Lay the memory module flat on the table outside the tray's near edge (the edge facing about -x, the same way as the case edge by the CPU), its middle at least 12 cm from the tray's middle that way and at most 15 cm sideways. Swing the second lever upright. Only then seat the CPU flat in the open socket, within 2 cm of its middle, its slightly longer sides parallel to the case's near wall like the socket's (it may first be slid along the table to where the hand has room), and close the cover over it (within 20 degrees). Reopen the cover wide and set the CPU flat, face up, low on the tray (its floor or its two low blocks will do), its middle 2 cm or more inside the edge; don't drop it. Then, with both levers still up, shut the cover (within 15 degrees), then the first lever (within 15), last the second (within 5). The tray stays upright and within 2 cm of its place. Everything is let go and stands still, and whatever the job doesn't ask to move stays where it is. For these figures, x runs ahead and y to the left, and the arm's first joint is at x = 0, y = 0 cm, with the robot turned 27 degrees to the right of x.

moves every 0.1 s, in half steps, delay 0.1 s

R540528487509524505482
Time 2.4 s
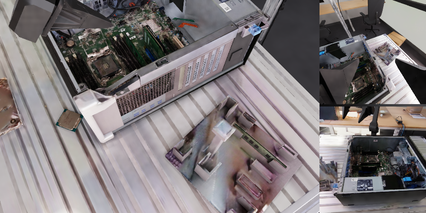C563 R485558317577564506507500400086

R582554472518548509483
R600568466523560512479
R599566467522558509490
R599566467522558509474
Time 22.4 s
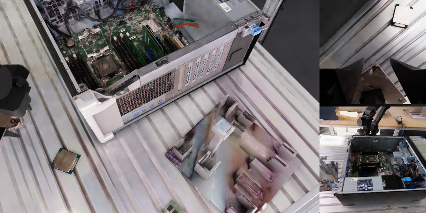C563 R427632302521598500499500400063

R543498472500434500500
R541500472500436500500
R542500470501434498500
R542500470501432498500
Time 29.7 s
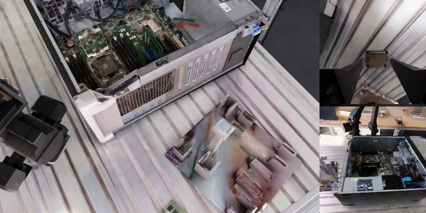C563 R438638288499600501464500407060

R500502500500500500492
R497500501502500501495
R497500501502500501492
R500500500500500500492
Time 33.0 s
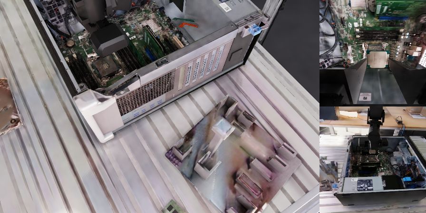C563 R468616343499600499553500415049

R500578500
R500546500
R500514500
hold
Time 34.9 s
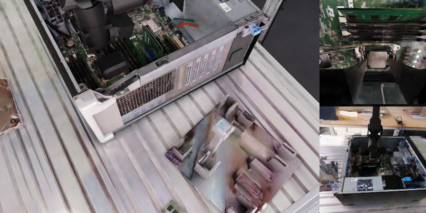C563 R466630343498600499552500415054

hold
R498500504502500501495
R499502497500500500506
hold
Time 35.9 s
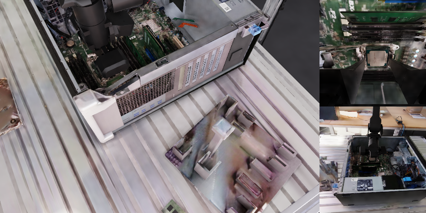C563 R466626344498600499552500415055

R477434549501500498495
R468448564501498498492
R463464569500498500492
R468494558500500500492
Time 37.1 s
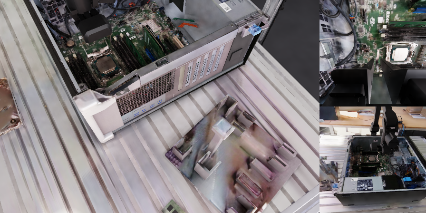C563 R458620358498600500552501415008

R525482459
R528490458
R528498458
R528506458
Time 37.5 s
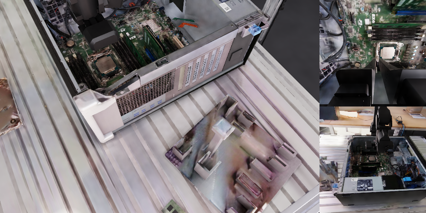C563 R463618350498600499552501415008

R525514459
R523520464
R521524468
R519528471
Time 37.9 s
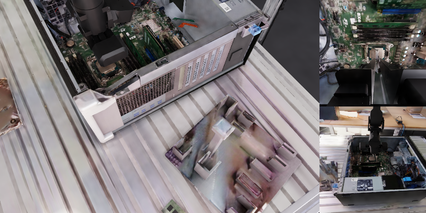C563 R468621342498600500552501415009

R515534474
R512532481
R507530486
R505522491
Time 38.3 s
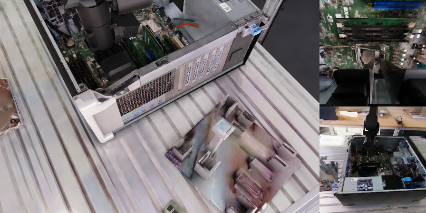C563 R470627339498600500552501415012

R505518494
R504508497
R502504496
hold
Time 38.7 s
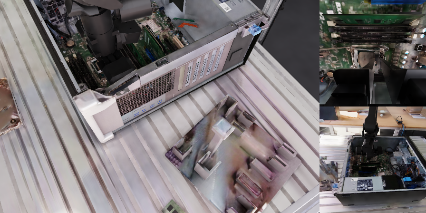C563 R470630338497600500553501415012

hold
R500492500
R499484502
R498474508
R495468511
R492466516
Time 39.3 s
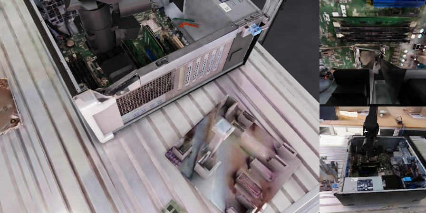C563 R470626340497600500553501415011

R490466520
R488468523
R484472528
R482478531
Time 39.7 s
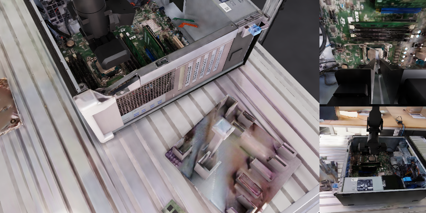C563 R467620344497600499552501415009

R480482535
R479490537
R478496538
R477502537
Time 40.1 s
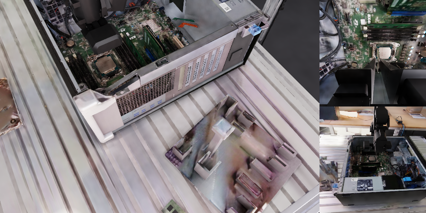C563 R462618351498600499552500415009

R477506537
R479512532
R483516529
R486518522
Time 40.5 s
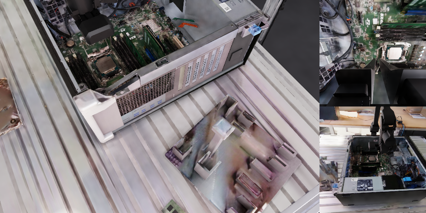C563 R458620358498600499552500415009

R490516520
R497490505500500500512
R503466495500500500512
R522470469501500498521
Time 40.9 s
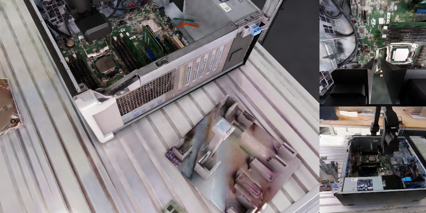C563 R457619360498600499552500415023

R539486446501500498512
R543508437503500495520
R540520442505498491509
R532536454509498487515
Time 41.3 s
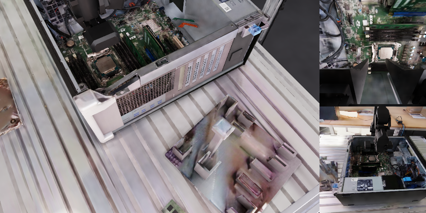C563 R465619348501600501552500415050

R529544461512500481505
R515528479506500488505
R505508494
hold
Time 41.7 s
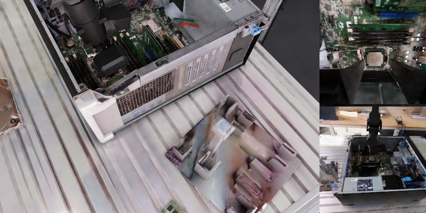C563 R468625343508600505553500415057

hold
hold
R498520504
R499540506
R498536504
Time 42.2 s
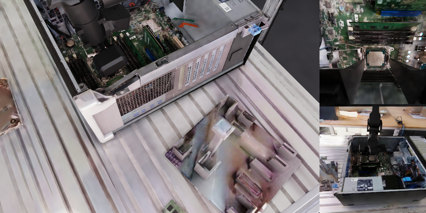C563 R468628344509599505553500415057

R500520500
R500508500500500500495
R500504500500500500495
R500502500502500501492
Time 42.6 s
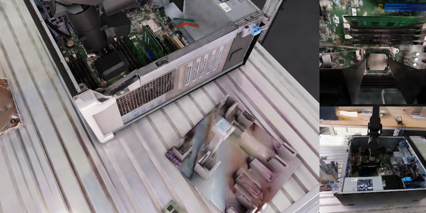C563 R468631344509599505553500415051

R500502500500500500492
R500502500500500500492
R499502497499500502492
R500500500500500500495
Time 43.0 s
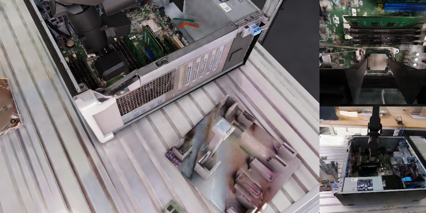C563 R468631344509599506553500415048

R500500500500500500495
R498486499500500500506
R500472500
R502460501
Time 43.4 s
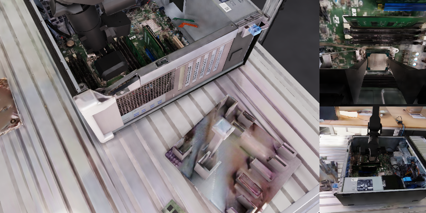C563 R468629344508600505553500415048

R502460501
R502474501
R502490501
hold
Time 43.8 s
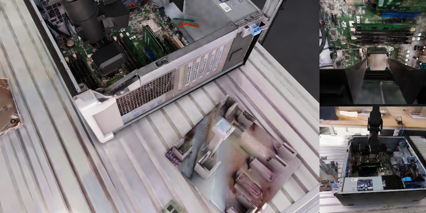C563 R468624344508599505553500415048

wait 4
R503446499
R502396496501500498500
R502368496502500496500
R500372496504500497500
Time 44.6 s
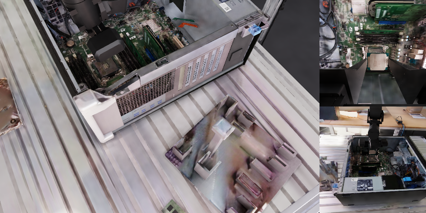C563 R469607343510599506553500415048

R512382481503512495500
R521394463503522495500
R541432429502544492500
R556462403501562489500
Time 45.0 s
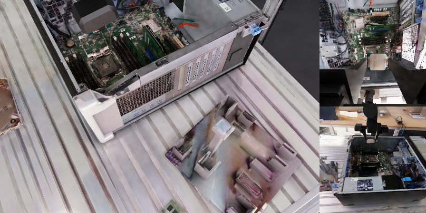C563 R473587336515599506540500408048

R562480390501574489500
R562480390502574487500
R563490388504568488500
R567498386504564488500
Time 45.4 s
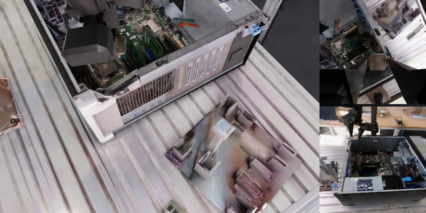C563 R486583314524597497489500401048

R570518383508550488500
R576530381512540486500
R578542380514534485500
R579544383513534484500
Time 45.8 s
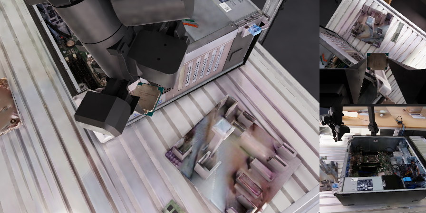C563 R501589289531595495459508409048

R576544384513534484500
R576544384513534484500
R577558400513536487500
R579572414513538487500
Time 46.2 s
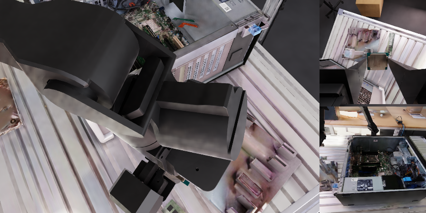C563 R516599266539592494440521423048

R566582457512536499500
R554584491509532509500
R542584519507528513500
R538586531505528512500
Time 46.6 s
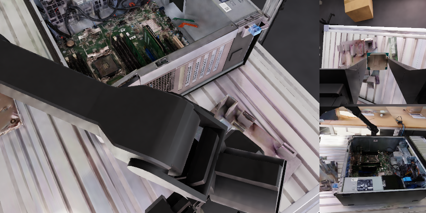C563 R528617263535593491423523440048

R522552518504518506500
R507516504501506503500
R499496497
hold
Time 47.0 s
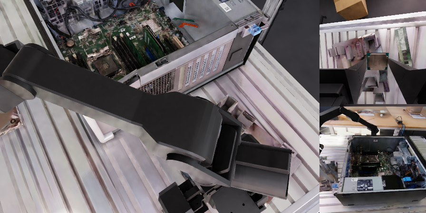C563 R530623265532594490418522447048

hold
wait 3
R508516506
R512534511497498501500
R515542514
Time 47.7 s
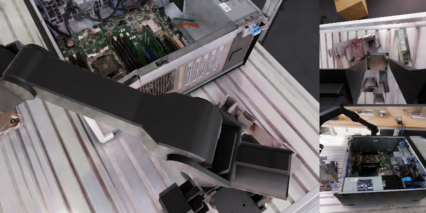C563 R531626266532594490419521446048

R513544513497496501500
R508532506
R505524503
R502510501
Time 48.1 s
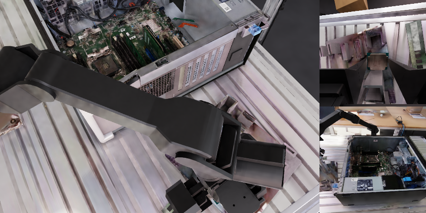C563 R533632268532594489420521444048

R500506500
R500502500500500500514
R500498500500500500511
R500500500500500500506
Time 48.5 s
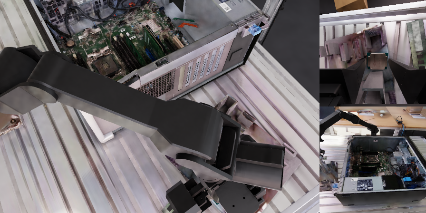C563 R534633268532594489420521444064

hold
hold
hold
hold
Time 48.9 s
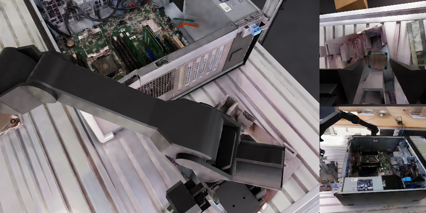C563 R533633268532594489420521444059

R492472494
R484442487
R472412475497490496500
R463402468496480494500
R447394471495466488500
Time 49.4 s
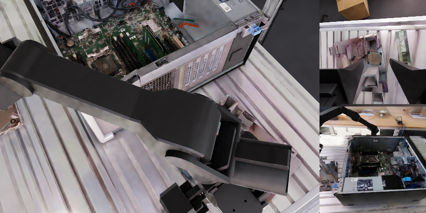C563 R529618264534593490424521439059

R433388477494458486500
R424404527491456495495
R420424574487458507495
R421446608488464514492
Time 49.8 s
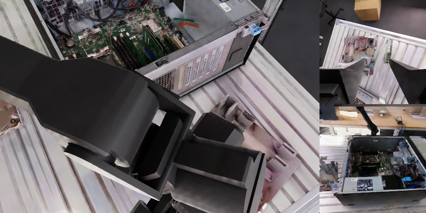C563 R514598268540592496445520419051

R425458612488468514494
R425460612488468514492
R426462615488468514496
R425462617488468514492
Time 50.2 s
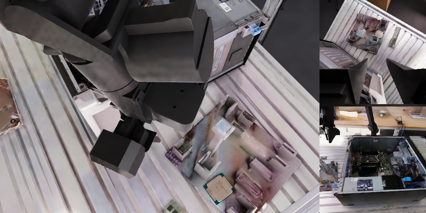C563 R499589291531595497464509407041

R424466616487468513492
R424478619489462512495
R425490621493456514492
R427504622495450513500
